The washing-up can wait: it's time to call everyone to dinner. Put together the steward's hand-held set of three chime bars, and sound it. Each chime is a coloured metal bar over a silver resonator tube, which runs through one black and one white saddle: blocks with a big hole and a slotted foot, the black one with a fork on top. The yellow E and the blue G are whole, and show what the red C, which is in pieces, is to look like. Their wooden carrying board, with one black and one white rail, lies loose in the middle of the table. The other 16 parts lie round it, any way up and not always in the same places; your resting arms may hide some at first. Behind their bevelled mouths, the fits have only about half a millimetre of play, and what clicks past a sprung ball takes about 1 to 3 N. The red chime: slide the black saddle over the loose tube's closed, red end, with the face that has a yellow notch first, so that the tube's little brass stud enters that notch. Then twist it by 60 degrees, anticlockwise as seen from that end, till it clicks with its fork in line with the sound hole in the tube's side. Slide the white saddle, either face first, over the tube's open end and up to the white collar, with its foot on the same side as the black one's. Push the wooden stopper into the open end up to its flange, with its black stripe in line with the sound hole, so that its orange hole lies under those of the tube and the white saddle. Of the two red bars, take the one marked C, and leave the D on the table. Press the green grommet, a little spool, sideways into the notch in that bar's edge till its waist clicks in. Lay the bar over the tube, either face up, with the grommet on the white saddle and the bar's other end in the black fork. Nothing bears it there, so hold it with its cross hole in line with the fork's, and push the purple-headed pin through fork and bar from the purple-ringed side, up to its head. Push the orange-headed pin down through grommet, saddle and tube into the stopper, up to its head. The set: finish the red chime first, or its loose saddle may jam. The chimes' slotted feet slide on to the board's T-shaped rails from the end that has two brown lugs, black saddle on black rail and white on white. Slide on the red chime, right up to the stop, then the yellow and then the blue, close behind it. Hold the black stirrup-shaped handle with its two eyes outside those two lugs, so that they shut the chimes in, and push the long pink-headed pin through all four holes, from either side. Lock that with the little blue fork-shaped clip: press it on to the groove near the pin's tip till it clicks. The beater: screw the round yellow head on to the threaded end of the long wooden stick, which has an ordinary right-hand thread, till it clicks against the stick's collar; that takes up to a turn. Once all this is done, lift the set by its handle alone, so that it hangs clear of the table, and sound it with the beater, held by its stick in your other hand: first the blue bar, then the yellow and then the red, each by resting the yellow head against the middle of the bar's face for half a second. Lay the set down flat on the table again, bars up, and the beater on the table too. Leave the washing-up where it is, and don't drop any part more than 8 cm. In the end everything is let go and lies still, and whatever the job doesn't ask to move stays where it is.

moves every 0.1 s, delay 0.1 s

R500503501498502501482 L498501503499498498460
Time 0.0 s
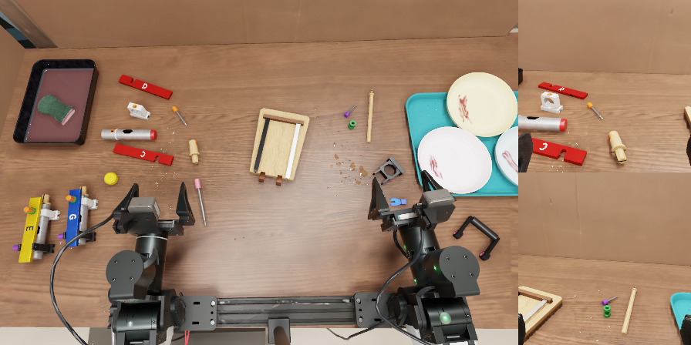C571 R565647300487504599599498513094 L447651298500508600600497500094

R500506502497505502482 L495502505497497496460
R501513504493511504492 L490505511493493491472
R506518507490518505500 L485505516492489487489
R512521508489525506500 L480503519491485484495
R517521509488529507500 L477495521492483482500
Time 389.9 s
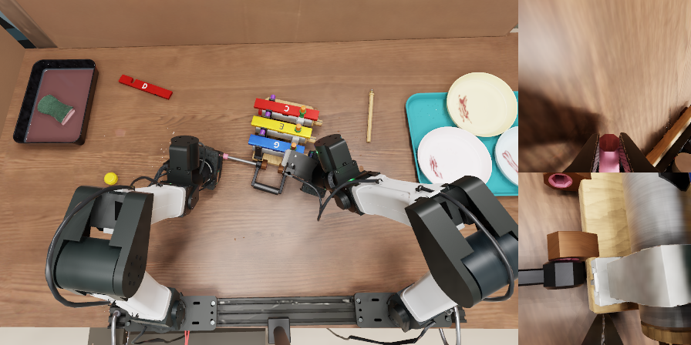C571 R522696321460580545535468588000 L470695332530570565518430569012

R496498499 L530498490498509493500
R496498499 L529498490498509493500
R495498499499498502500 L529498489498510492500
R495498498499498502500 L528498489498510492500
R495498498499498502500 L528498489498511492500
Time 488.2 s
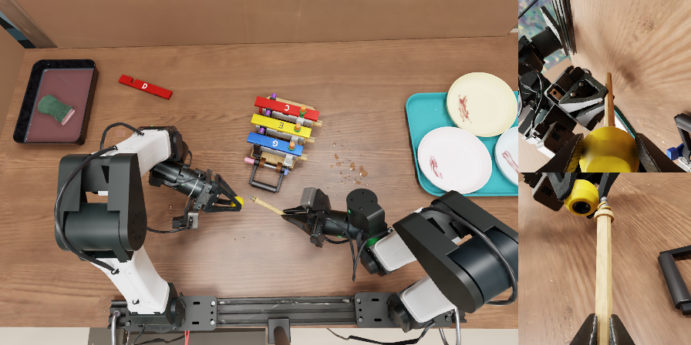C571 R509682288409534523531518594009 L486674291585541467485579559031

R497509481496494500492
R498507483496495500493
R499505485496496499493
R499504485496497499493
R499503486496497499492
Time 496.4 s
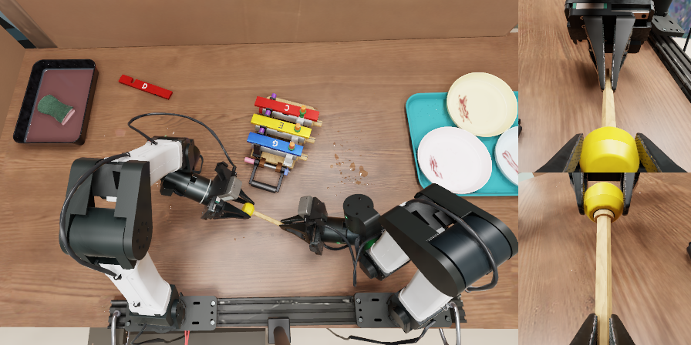C571 R508685282407534516524521595009 L492676289587537469476478406031

L497502502504502499500
L497502502503501500500
L500500500500500500500
L500500500500500500500
hold
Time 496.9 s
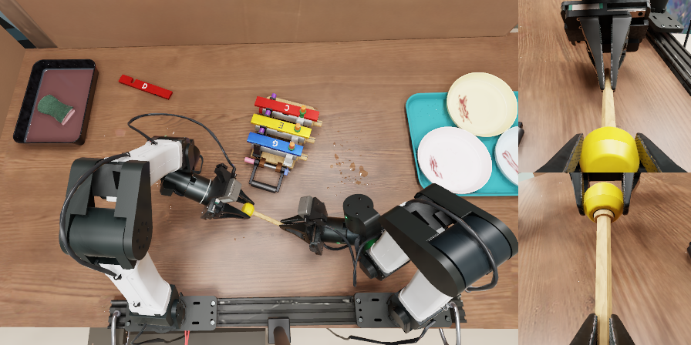C571 R508685282407534516524521595009 L492676288587537469474481405031

hold
L500500500500500500514
L500500500500500500512
L500500500499499500507
R499500497
R499500497
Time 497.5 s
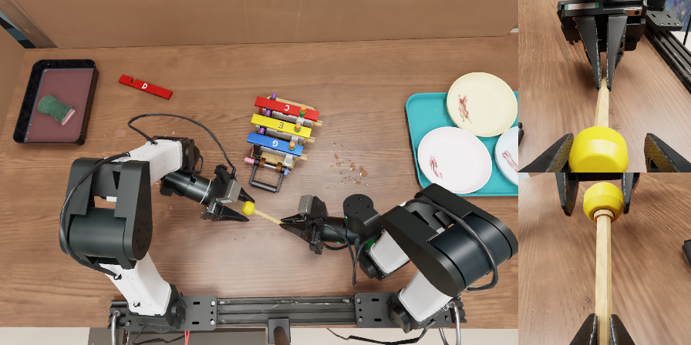C571 R508685283408535518526521594009 L492676288587538468473483405043

R500500497
R500500498 L500500501482492506500
R500500498 L500500501465484512500
R500500498 L500500501452479516500
R500500498 L500500500445476519500
R500500498 L500500501442474520500
R500500498 L500500500440474520500
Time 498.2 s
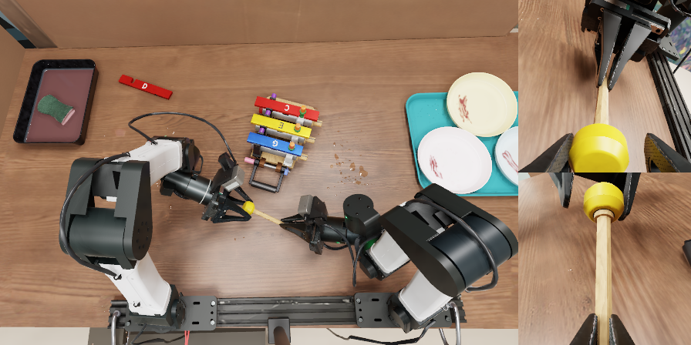C571 R508685283408535518526521594009 L492676288587538469496441419043

L500500500456481515500
R500500498 L500500500473488509500
R500500498 L500500500486493505500
L500500500493496502500
L500500500496498501500
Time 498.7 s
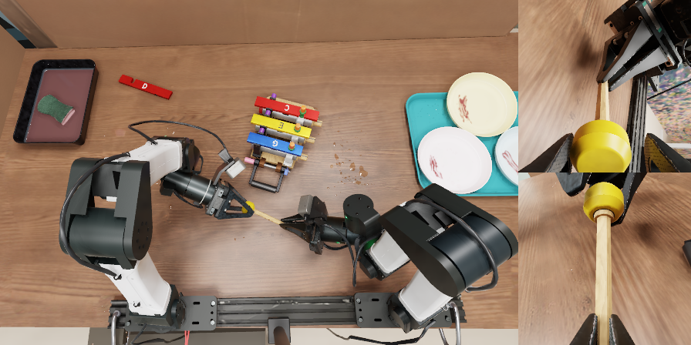C571 R508685283408535518526521594009 L492676289587538469520415452043

hold
hold
hold
hold
hold
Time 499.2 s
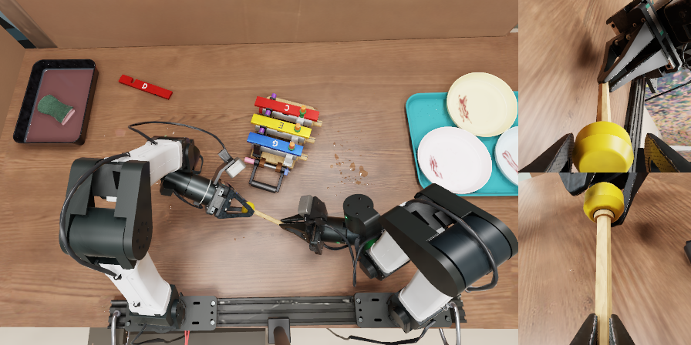C571 R508685283408535517525522594009 L492676289587538469521414455043

L500500502
L499501503
L499501505
L499501506
L499501506
L500500506
L500500507
L499499507
L499499507
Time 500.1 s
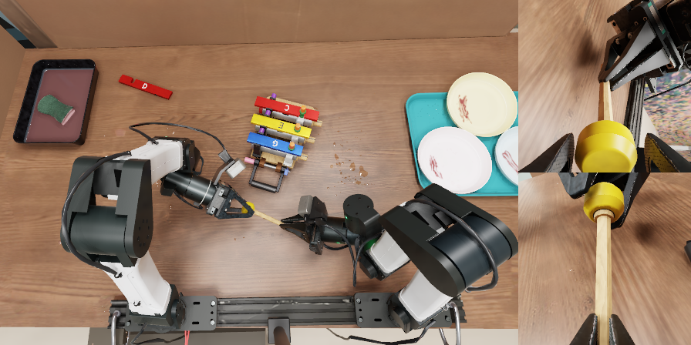C571 R508685283408535517525522594009 L492676288587537468521413456043

L499499506503500500500
L499500504
L499500502
L499500502
L500500502
hold
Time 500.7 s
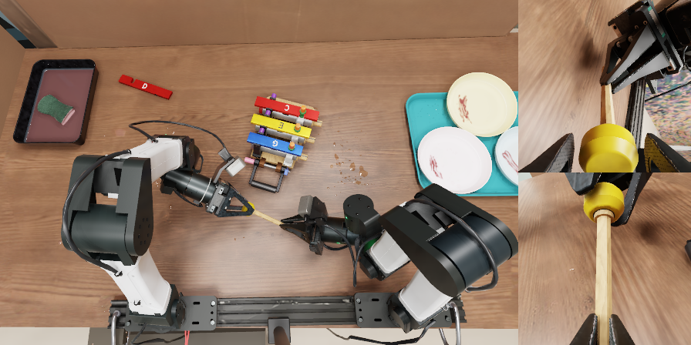C571 R508685283408535517525522594009 L492676289587537469521413455043

hold
hold
L500499500500500500495
L500499500500500500495
L500499500500500500494
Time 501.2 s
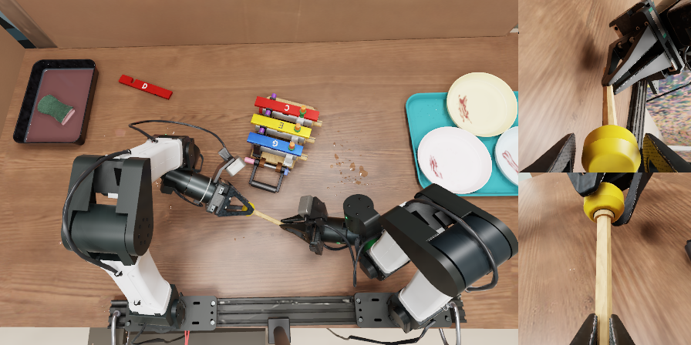C571 R508685283408535517525522594009 L492676290587538469521414454040

L500499500500500500494
L500499500500500500494
L500499500500500500494
L500500500500500500494
L500500500500501500494
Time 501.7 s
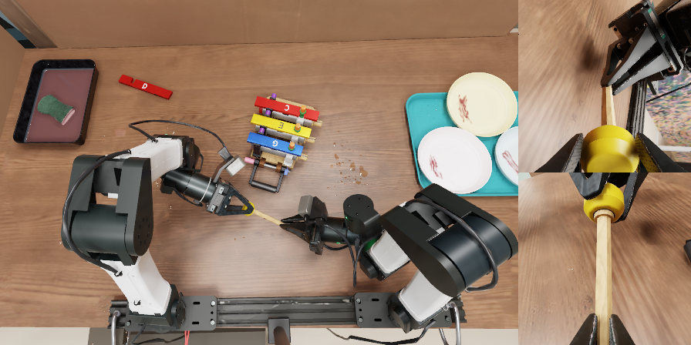C571 R508685283408535517526522594009 L492676290587537469521414454032

L500500500500501500495
L500500500500501500495
L500501500500500500507
hold
hold
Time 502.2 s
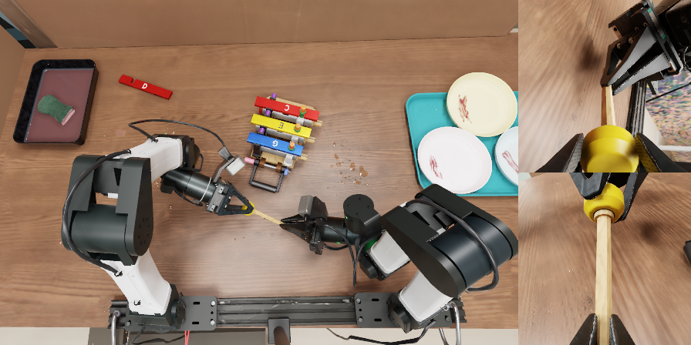C571 R508685283408535517526521594009 L492676290587537469521414454031

hold
L500501499507503498500
L500501500514506496500
L500501499520509494500
L500500500500500500500
L500500500500500500500
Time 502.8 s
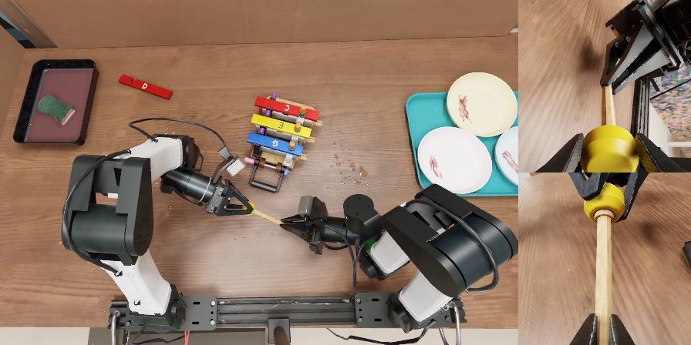C571 R508685283408535518526520595009 L492676290587537469517417447031

hold
hold
L500500500499499500528
R500500500500500500492 L500500500499499500528
L500500500499499500515
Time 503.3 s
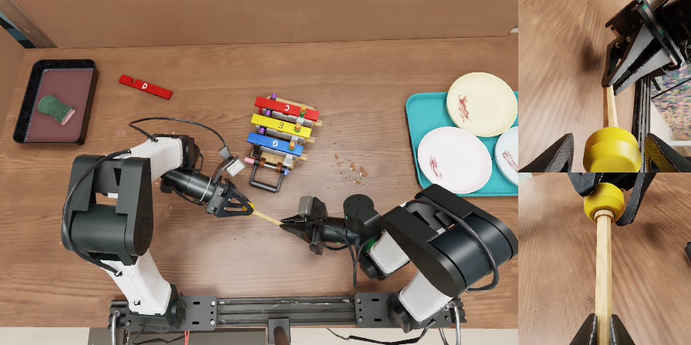C571 R508684282408534516525521595009 L492676290587538469517417447051

R501501502
R506497506500504497492 L496497501
R511493509499507496492 L492494503
R520482516499513494492 L484487506
R528476523499517492492 L477483509
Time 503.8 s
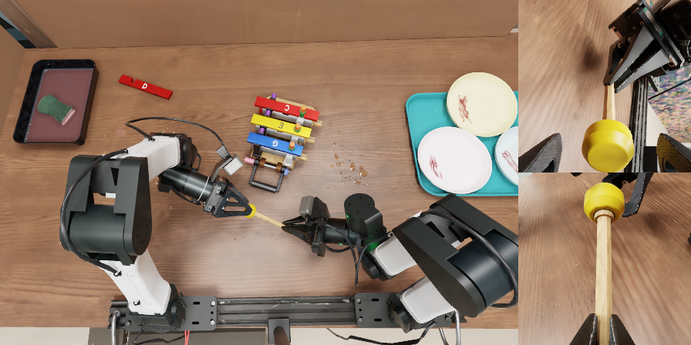C571 R510684282409539516527526593009 L491674291588537469518415450058

R522479522502514494492 L482489507504502500500
R522478526504515493492 L486494506508505501500
R528481527500517490492 L488495503508507503500
R522478528504515492493 L490497503506505503500
R523472535507515492492 L496502503510508506500
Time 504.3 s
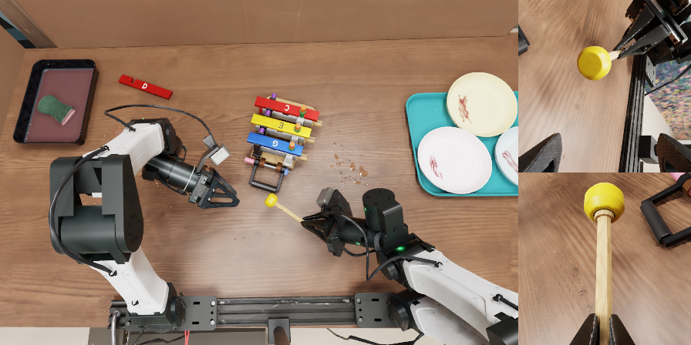C571 R521680284419552527548532582009 L484669294586540470519418446058

R529477533502518489493 L502504501513511509500
R537477534500521487493 L506505503517513511500
R539475537501522486492 L509504502519514513500
R541480537501522485493 L509504502519514514475
R542484535500522484492 L509504502518513515475
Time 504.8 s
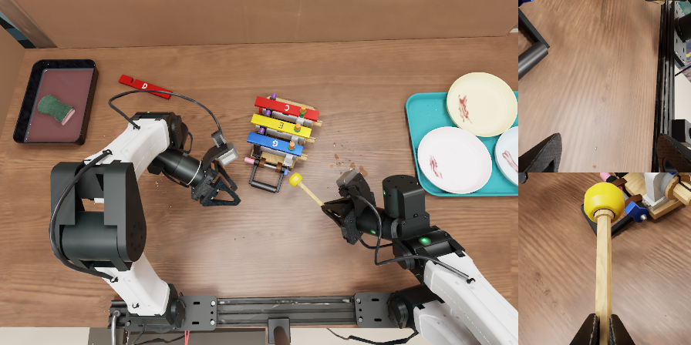C571 R534675292435566538570531565009 L485672297577556468519433429052

R544488534498522484493 L508505503517513515488
R545490533497523483493 L508505504517513515500
R546495532496523483493 L507505504518512515500
R547498531495524483493 L507505505519512515500
R549502530495524483493 L506504504519512515500
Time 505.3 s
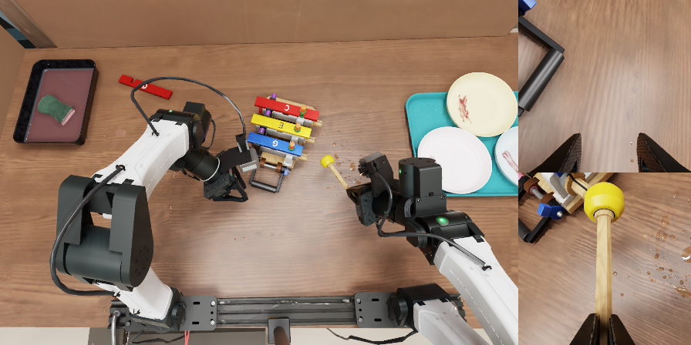C571 R549674300460580545589521541009 L489675299560575472515456412034

R550504529494525483493 L506506503518512516500
R549506527494524483493 L505507502518512516500
R545506525495522484493 L504508500516511515500
R536503520497517487493 L500507497512508512500
R530501517498514489493 L500509496512508513500
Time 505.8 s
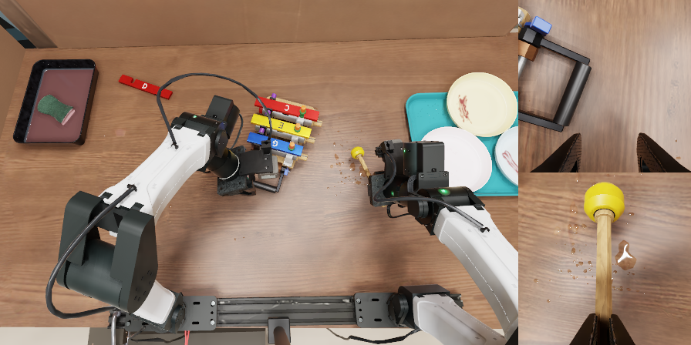C571 R563680307485590542598509515009 L493677303543589486505482402034

R526499517499512490493 L501511496514510514500
R521496515501509492493 L503511496516512515500
R516494513502506493493 L501511496516512516500
R512492512503504495493 L500511498516512517500
R510491512503503496493 L499510498516512516500
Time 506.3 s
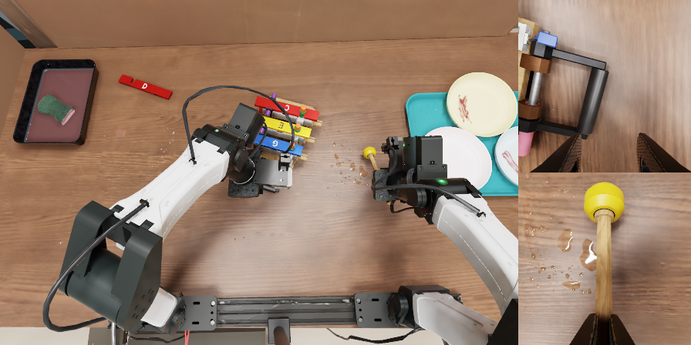C571 R569682309495592539600503506009 L497679305528596501493503400034

R509491512503503496493 L496509497513510514500
R508491511503503496493 L495508496512509513500
R507493509502502497493 L496507498512509513500
R505496505501502498493 L497506497511509512500
R503498503 L496506496509508510500
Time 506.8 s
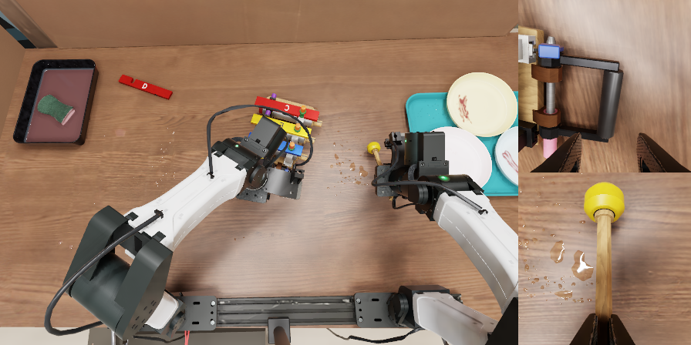C571 R570680312498591541600500503009 L499682307516597516480519404034

L495506495508507509500
L495505494505505507500
L495503493503504505500
L495502494502503504500
L496502493501503503500
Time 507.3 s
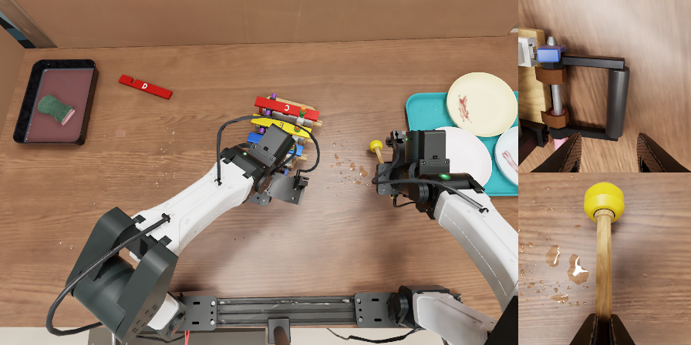C571 R571680312500591542600499502009 L499683308510597523474524407034

L496502492501502503500
L497502492501502502500
L497502494
L498501497
hold
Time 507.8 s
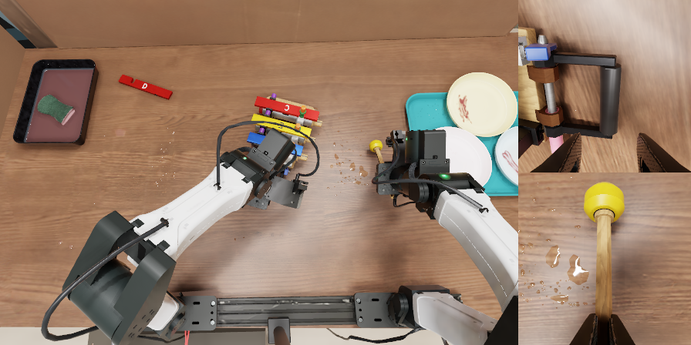C571 R571680312500591542600499502009 L498683306509597523472525407034

hold
hold
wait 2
L501509502500500500504
L501518504
L499517502
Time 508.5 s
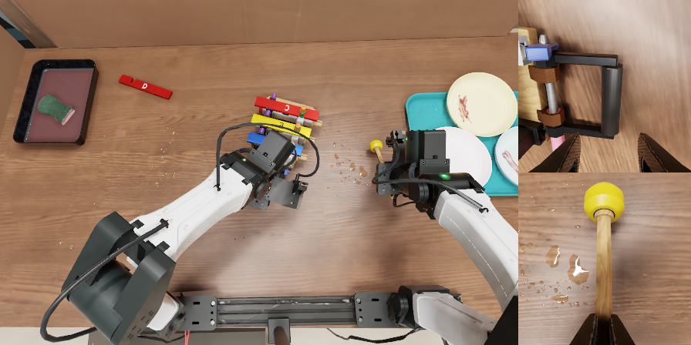C571 R571680312500591542600499502009 L499684307510596526472527408037

L498523501496501502500
L498526502496501502500
L498527502496500502500
L497525499496500502500
L497522499496500502500
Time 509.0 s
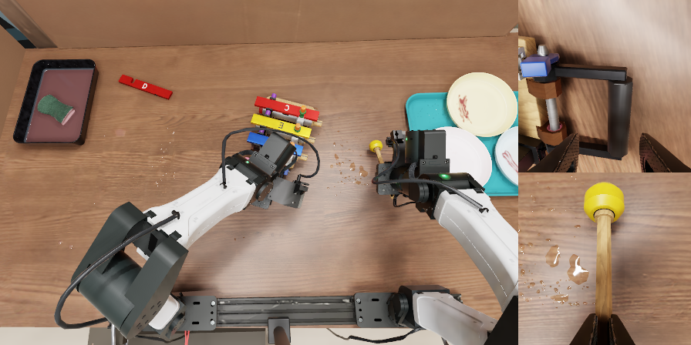C571 R571680312500591542600499502009 L500688309511596527471529409038

L496519499496500502500
L496519499496499502500
L496519499496499501500
L496521500496499501500
L496520499495499502500
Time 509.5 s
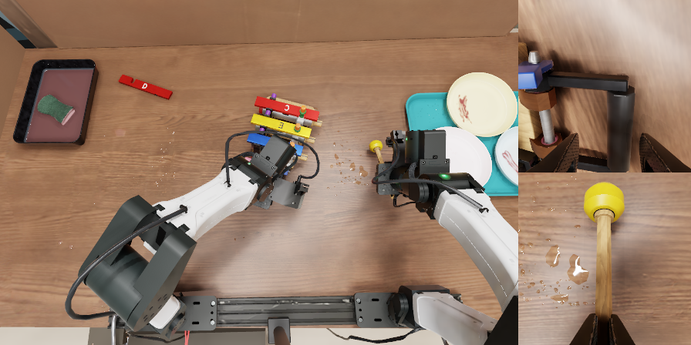C571 R571680312500591542600499502009 L501692309511596527470530409038

L495517498495499502500
L495514499496499501500
L496511499496499501500
L495512499496499501500
L495512499496499501500
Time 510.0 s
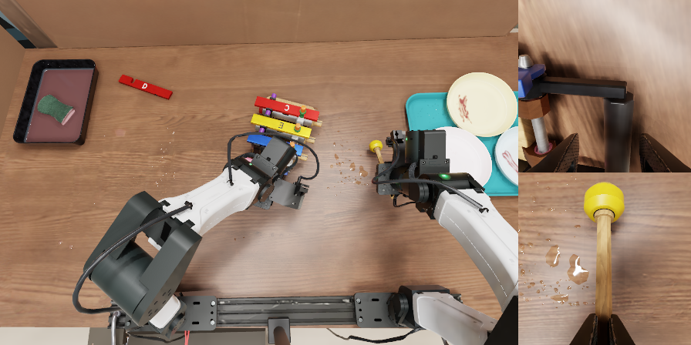C571 R571680312500591542600499502009 L501694309511596527470529409038

L496509499497499501500
L499505499
hold
hold
L500502499499500500462
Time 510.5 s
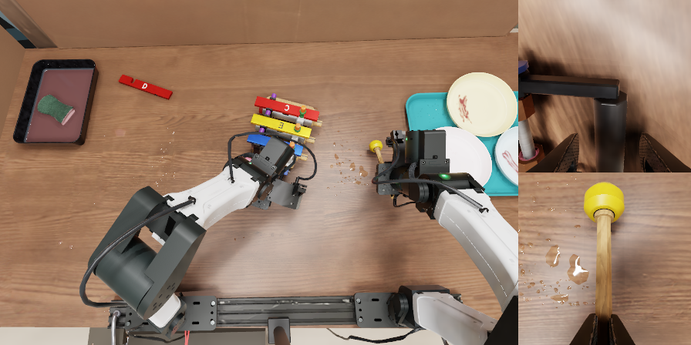C571 R571680312500591542600499502009 L499696309509597525470526408038

L500502500499500500462
L500501500499500500483
L500501500499499500483
L500501500499500500483
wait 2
L500497499
L500492499
L499479496498500500490
L500466494497500500490
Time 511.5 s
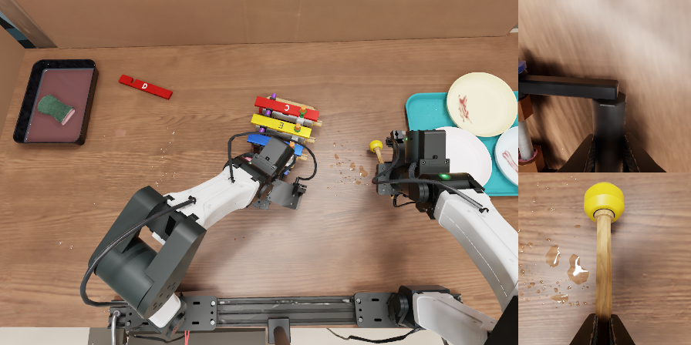C571 R571680312500591542600499502009 L499696309509597523470525408017

L499454491
L503443493501500497490
L508440502506500496490
L510434506510499494490
L510431505512499493490
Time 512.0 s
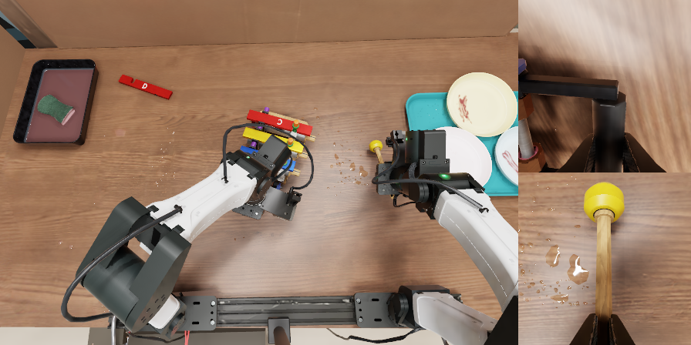C571 R571680312500591542600499502009 L494689298502600506468506405017

L510433502512499493490
L507437494511499494490
L504440488510499495490
L504443488510499495490
L503444486510499494490
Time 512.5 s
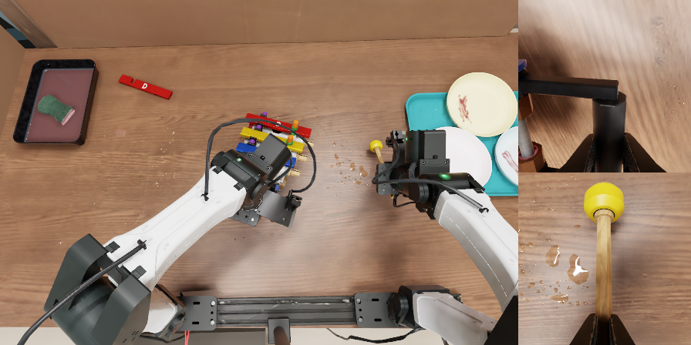C571 R571680312500591542600499502009 L492675291502600505469506405017

L502447484510499494490
L501449484510499494490
L500452480510499494490
L498454478510499494490
L498458479509499494490
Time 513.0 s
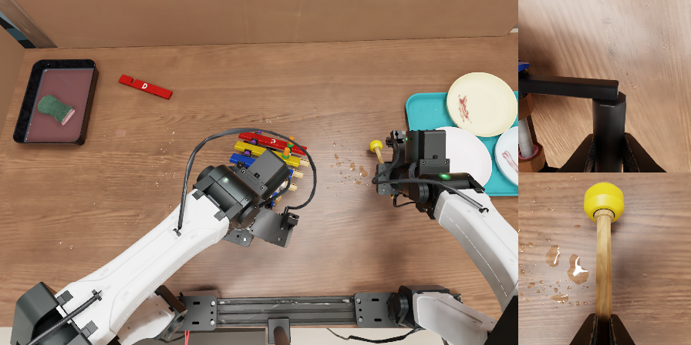C571 R571680312500591542600499502009 L489665279501600505469505405017

L499459485508499494490
L501460492508499495490
L508459513508499495490
L514457532509498493490
L514465532509499494490
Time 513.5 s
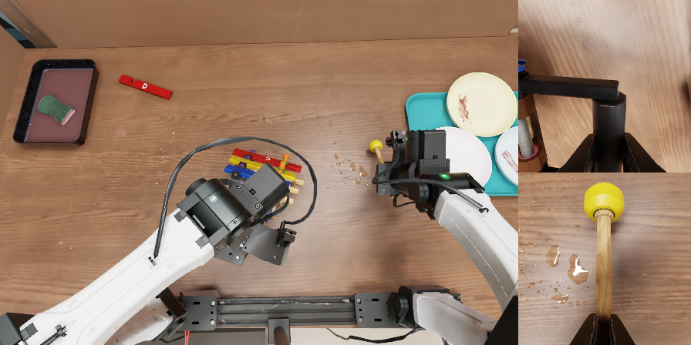C571 R571680312500591542600499502009 L487656273501600503470503405017

L513473535507501496490
L513477538506502497490
L511480532506502497490
L511484534506502497490
L512489534504502498490
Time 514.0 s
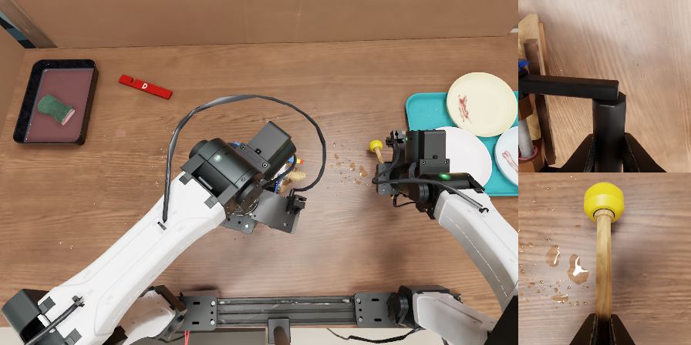C571 R571680312500591542600499502009 L491650285503600507471508405017

L514490539504502498490
L513494537503502499490
L511492529
L509489522
L506481512
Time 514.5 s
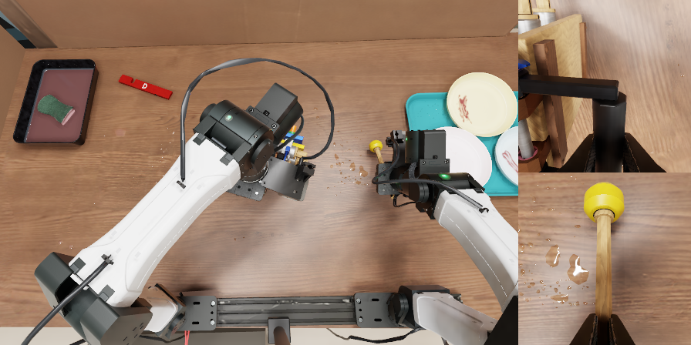C571 R571680312500591541600499502009 L496647300504599511471512405017

L504474504
L503472501501501498490
L504470504504501496490
L502471505507502495490
L498472504508503495490
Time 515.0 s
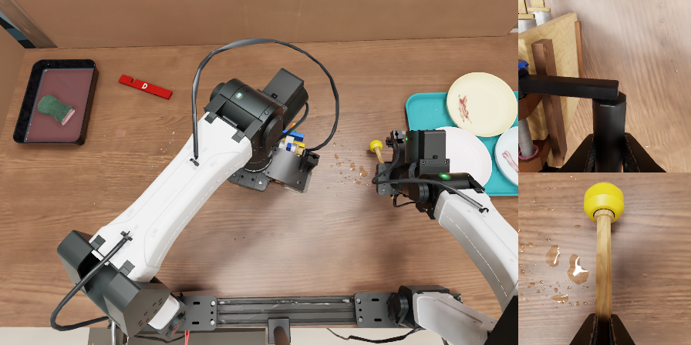C571 R571680312500591541600499502009 L496646301501600504470504405017

L492473501509504495490
L487473498509505495490
L478473492508506495490
L469474488508506496490
L465474488509505496490
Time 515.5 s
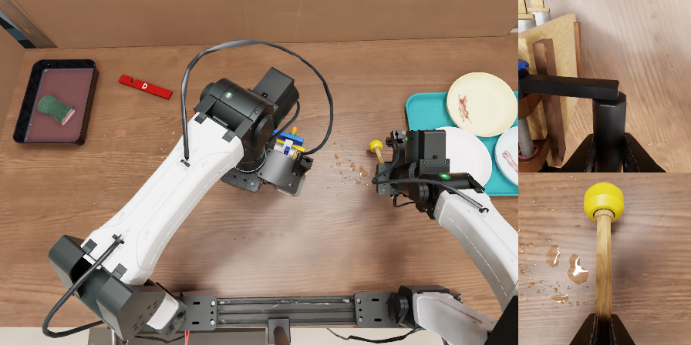C571 R571680312500591541600499502009 L493646299503600502464503407017

L464475489510505497490
L474476493510504497490
L478476494510505497490
L480475493511505497490
L482470493512506495490
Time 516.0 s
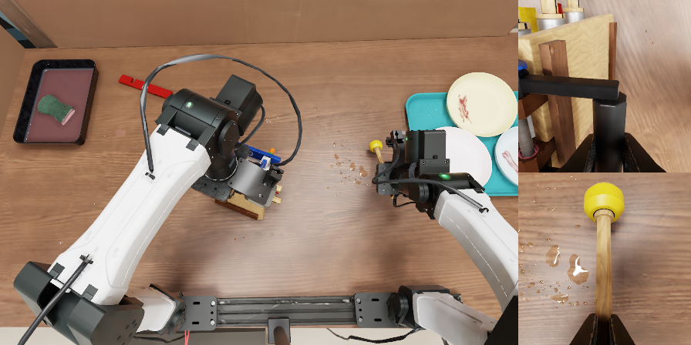C571 R571680312500591541600499502009 L481648295501600497460498408017

L489465498515505493490
L492465500516504493490
L493468499515504493490
L492471498513504494490
L492472499513504494490
